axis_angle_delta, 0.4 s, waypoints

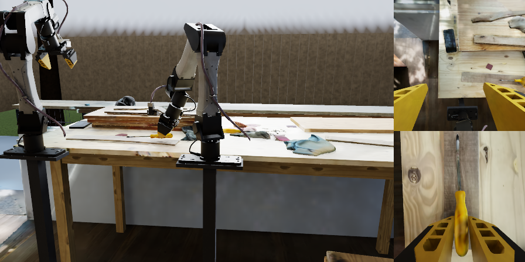R 223 -94 35, 3 45 -89, 100 -6 0, 20. L 278 354 305, 47 -1 -88, 2 -100 2, 94. Camera -956 -406 326, 96 14 -22, 14 -99 0

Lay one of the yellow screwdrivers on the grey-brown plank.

right position: -0.3 0.0 -0.7; rotation: -0.52 0.85 0.08 1.2; gripper: 0.0
left position: 0.0 0.0 0.0
